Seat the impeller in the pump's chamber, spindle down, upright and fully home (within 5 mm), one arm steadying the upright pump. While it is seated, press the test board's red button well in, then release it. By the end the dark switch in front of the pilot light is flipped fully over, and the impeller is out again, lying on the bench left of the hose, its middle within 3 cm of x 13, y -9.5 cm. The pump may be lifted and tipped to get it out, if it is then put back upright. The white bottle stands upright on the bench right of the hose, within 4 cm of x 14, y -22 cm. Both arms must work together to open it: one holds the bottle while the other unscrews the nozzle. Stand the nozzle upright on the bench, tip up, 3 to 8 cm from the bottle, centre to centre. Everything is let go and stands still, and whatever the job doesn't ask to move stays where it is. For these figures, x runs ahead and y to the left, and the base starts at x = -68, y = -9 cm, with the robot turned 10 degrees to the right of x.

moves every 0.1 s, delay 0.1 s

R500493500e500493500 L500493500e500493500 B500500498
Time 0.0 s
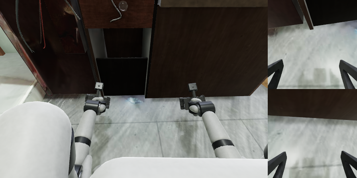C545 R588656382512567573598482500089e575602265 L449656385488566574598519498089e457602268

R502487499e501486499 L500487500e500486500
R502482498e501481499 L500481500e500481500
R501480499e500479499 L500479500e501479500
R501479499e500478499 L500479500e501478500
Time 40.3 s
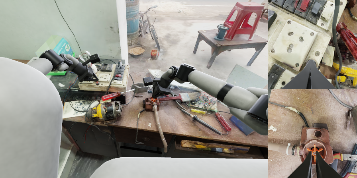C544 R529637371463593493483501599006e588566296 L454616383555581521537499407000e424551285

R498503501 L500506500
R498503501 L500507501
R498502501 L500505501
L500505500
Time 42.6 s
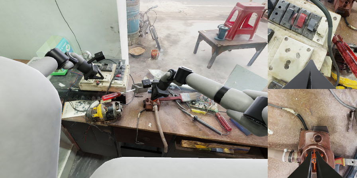C544 R528640371463593494484500599006e586567296 L462614385560577520534498406000e427552287

L529489514503505495500
R499501500 L533495510503506494500
R500501501 L531501510503505494500
R500501501 L524503507502504495500
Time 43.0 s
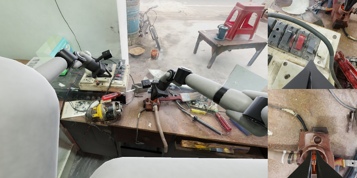C544 R527641371463593494484500599006e586568296 L472613389566573519528500404000e431555291

R500501500 L516505503501503497500
R500502500 L506506502
L501503502
L501502501
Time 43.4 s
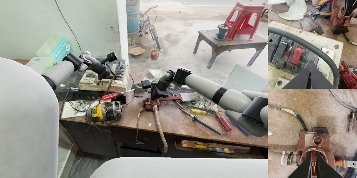C544 R527642371463593494484500599006e585568297 L478617390569571518525500403000e435559293

L502502501
L502503500
R501500500500500500495 L501503499
R501500500500500500495
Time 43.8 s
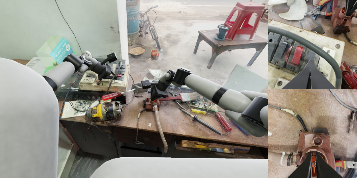C544 R527642371463593494484500599004e585568297 L478618391569570518525500403000e436559293

hold
hold
hold
hold
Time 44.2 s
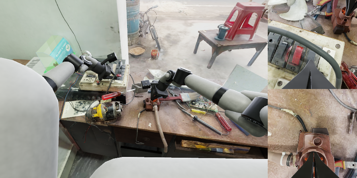C544 R527642371463593494484500599001e585568297 L478618391569570518525501403000e436559293

L497491499
L494481499
R500497499 L485471499
R500494499 L476466499
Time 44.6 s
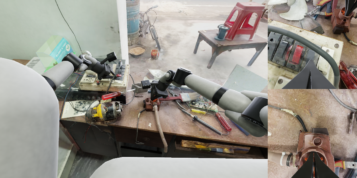C544 R527642371463593494484500599001e585568296 L477616390569570518525500403000e435558293

R498493500 L481472500
R499482501 L480469501
R499471501 L478465500
R498469501 L483470502
